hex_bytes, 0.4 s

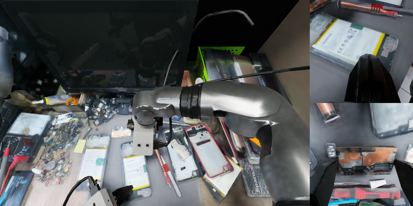R -30 410 138, -5 100 -1, -100 -5 1, 67. L -69 409 -26, 70 51 50, 58 0 -81, 0. Camera 426, 0 86 51, 100 0 0

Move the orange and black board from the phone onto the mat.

8028568148797E67ED4237F181480180C8037FAFFF
